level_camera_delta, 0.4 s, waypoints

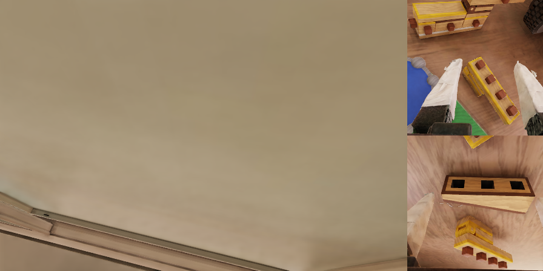R -318 905 413, 5 99 16, -96 0 28, 100. L 94 808 394, -61 38 69, 61 -34 72, 48. Camera 952, 0 89 46, 100 0 0

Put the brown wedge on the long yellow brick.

R500524505502500500499 L500500500500500500501
